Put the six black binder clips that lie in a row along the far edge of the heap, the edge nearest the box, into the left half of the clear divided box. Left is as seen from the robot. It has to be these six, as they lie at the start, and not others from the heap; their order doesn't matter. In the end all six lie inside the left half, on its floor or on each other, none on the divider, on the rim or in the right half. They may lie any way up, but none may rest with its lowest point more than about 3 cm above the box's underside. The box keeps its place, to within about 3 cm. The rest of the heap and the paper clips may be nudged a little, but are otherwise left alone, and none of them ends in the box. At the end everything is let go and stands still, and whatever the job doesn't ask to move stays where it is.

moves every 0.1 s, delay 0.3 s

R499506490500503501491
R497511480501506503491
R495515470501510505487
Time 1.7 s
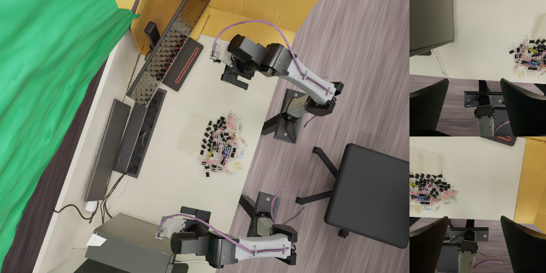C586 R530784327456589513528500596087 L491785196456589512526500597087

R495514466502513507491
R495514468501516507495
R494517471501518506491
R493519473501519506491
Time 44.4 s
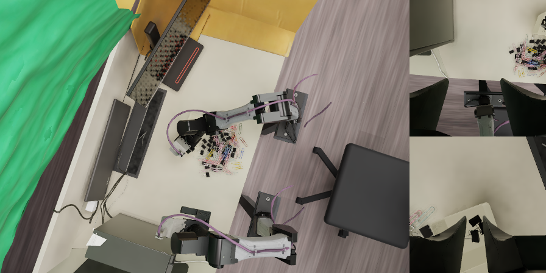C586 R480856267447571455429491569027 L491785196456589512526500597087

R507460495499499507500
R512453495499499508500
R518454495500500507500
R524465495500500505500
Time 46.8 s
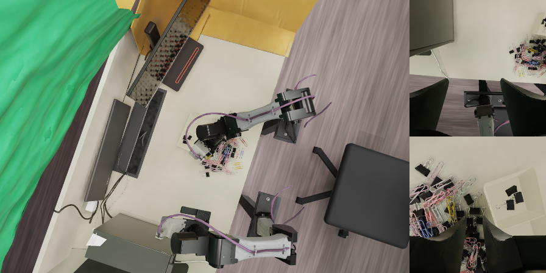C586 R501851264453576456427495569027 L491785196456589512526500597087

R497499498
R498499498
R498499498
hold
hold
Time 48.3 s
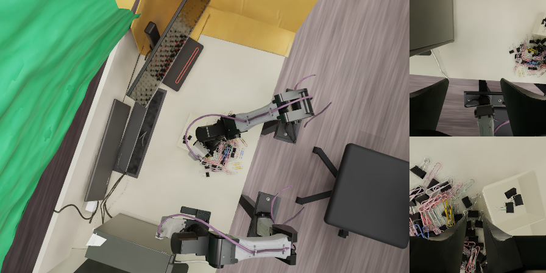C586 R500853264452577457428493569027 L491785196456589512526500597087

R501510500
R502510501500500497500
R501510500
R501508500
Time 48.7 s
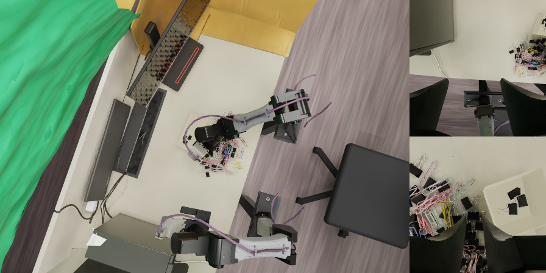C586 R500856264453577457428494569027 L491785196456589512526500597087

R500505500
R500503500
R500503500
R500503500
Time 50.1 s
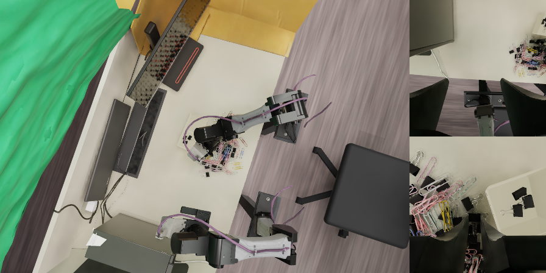C586 R501858264455578457427496568019 L491785196456589512526500597087

R498477499499500505490
R499464499498500507490
R501452499497499509490
R499443499496499512490
R498441498496499513490
R490454502498500510490
R481465505500501507490
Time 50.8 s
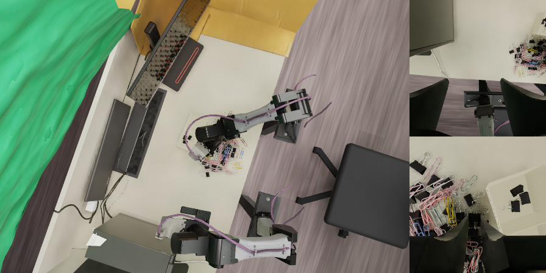C586 R502853264454577457427495568019 L491785196456589512526500597087

R469474508503501505490
R460481513507502503490
R459489517509502501490
R463491517509501501490
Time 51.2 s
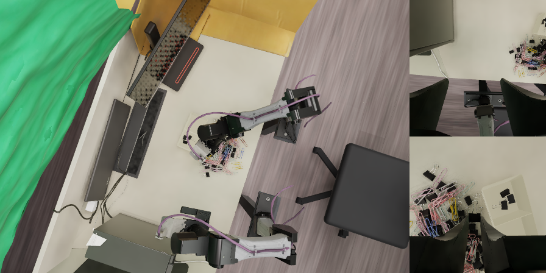C586 R500843264450574456428492569019 L491785196456589512526500597087

R468488516508501503490
R473491513506500503490
R478494511505500503490
R483497510505500502490
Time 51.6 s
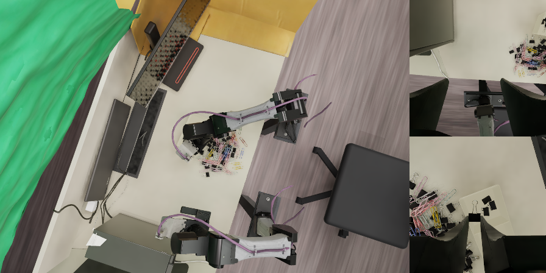C586 R490842267452579461428491569019 L491785196456589512526500597087

R490498508504500501490
R494496506503500502490
R496496505
R497497504502499502490
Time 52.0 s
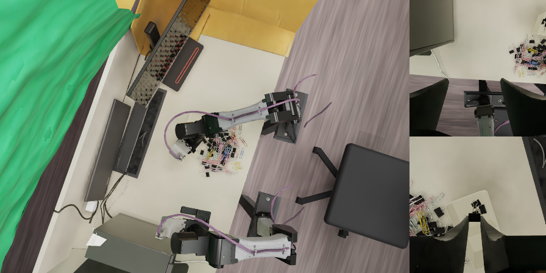C586 R484844269454581465428489569019 L491785196456589512526500597087

R499500503502499501490
R499501503
R499499503
R499497503
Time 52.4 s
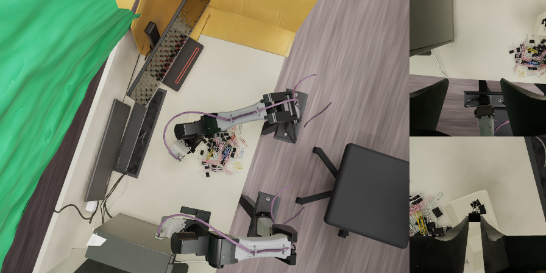C586 R484845269454582466428489568019 L491785196456589512526500597087

R499496503
R499496503
R499496503
R499497503
R499497502
R500497502
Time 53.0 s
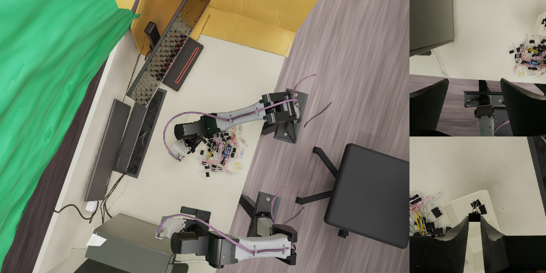C586 R484846269455582466428489568019 L491785196456589512526500597087

R500497501
R500497501
R500497501
R500497501
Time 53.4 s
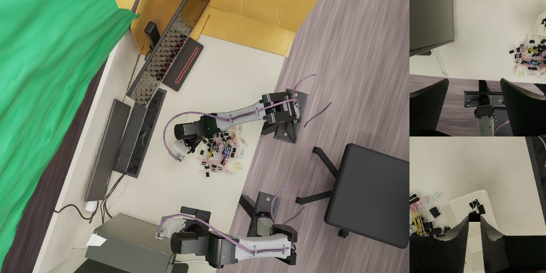C586 R483846270454582467427487568019 L491785196456589512526500597087

R500496500
R499496500
R499496500
R501503500500500498490
R502509500500501497490
R502511500500501496490
R502515500500501495490
R502518500500500495490
R502521500500501495490
R502524499500500494490
R502525499500500494490
R502526499500500494490
R501524499500500494490
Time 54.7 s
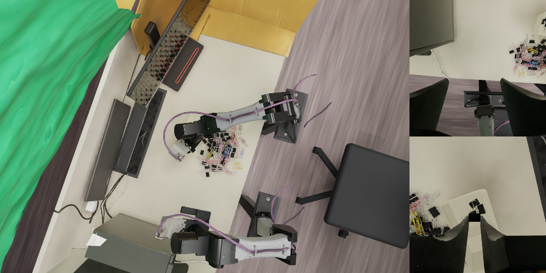C586 R484847270455583467427487568019 L491785196456589512526500597087

R502522499500500495490
R502520499500500495490
R502517499500500496490
R502517499500500495490
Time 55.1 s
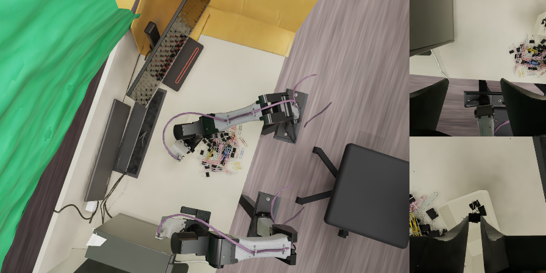C586 R483850270456584467427489568019 L491785196456589512526500597087

R502517499500500495490
R502517499500500495490
R502516499500500496490
R501511499500500497490
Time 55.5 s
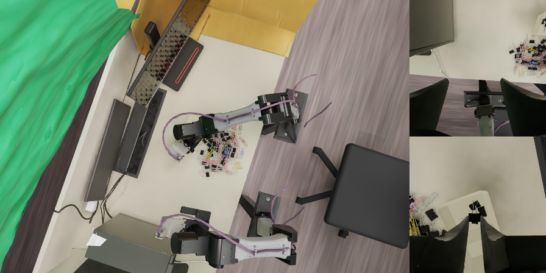C586 R483850270456584467427489568019 L491785196456589512526500597087

R500504498
hold
R499499498
R499499498
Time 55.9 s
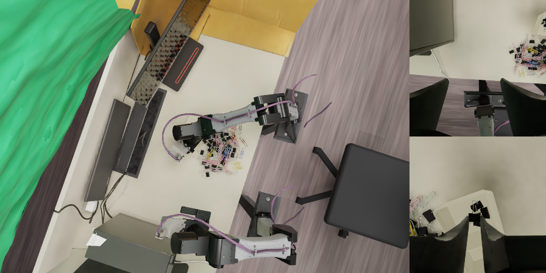C586 R484854270459585468427491568019 L491785196456589512526500597087

R499498498
R499498498
R499498498
R499498499
R499499499
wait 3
R500500500500500500514
R500500499500500500511
R500500500500500500507
hold
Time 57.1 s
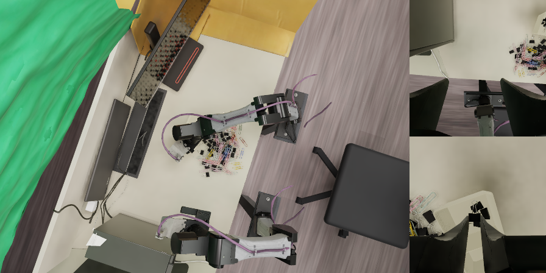C586 R484855270459585467427491568020 L491785196456589512526500597087

hold
hold
R499488500499500502500
R497477499499500505500
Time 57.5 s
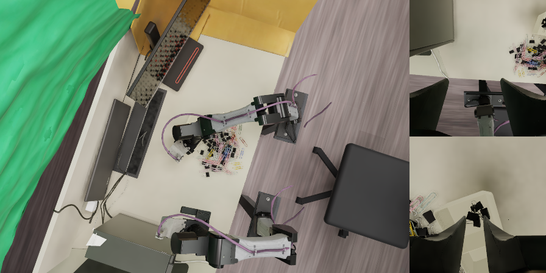C586 R484854270459585467427491568029 L491785196456589512526500597087

R503471498499501506500
R509466497498502506500
R513459499498506508500
R518461501497509509500
R522471501497514508500
R523479501496517507500
R526487502495521506500
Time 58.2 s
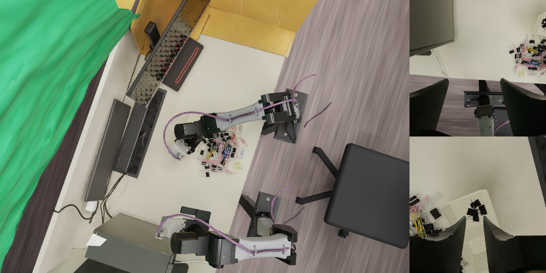C586 R484846270453582466430489570029 L491785196456589512526500597087

R527493504493523506500
R528496506492524506500
R528497506490525506500
R527497506489524506500
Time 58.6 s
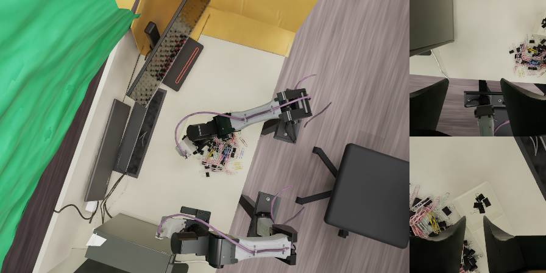C586 R490840269441575470443487581029 L491785196456589512526500597087

R526497506489523506500
R522503507490520504500
R519509507491518503500
R516518507495513499500
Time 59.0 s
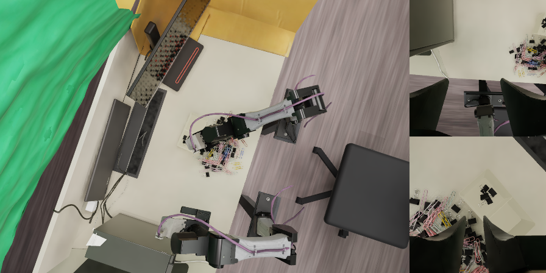C586 R497840269430568476462494592029 L491785196456589512526500597087

R514521506499509497500
R510519505501506497500
R509520504502505496500
R510523505502504496500
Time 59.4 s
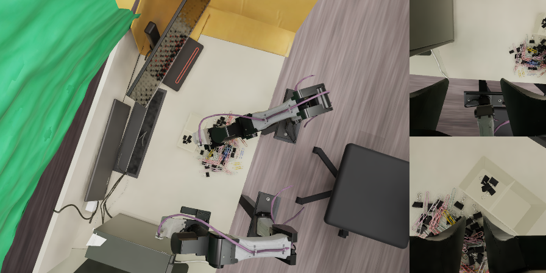C586 R501843269426564481476502597029 L491785196456589512526500597087

R510520505502503496500
R510518505503502497500
R506515505503502498500
R503514505503503498500
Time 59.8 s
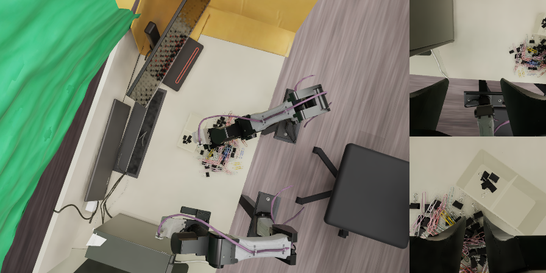C586 R501847269427566482479503598029 L491785196456589512526500597087

R501513506503503498500
R501508505502503500500
R500502505502502501500
R501500505502502501500
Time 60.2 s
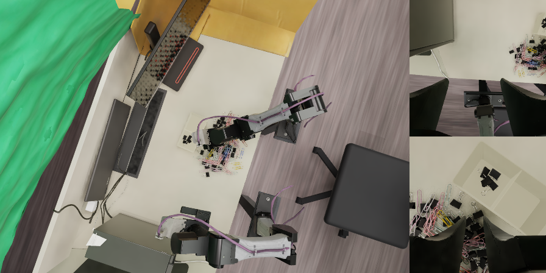C586 R502850269429568483480503598029 L491785196456589512526500597087

R502501505502502501500
R501501505502502501500
R502501505502502501500
R502501504
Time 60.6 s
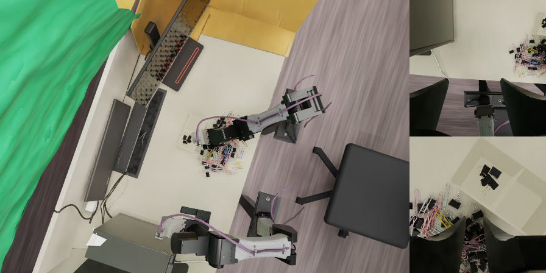C586 R501852269429569483480503598029 L491785196456589512526500597087

R502501504
R503502502
R503501501
R502500500
